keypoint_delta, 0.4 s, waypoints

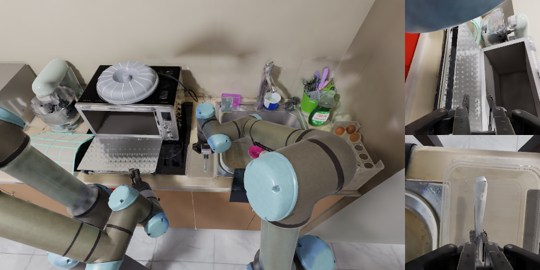R 14 879 571, 1 100 -1, -100 1 -1, 8. L -296 792 425, -50 37 78, 1 -90 43, 24. Camera 1101, 0 78 62, 100 0 0

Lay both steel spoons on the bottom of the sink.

R628486607491501499508501501 L500500500500496502500504498
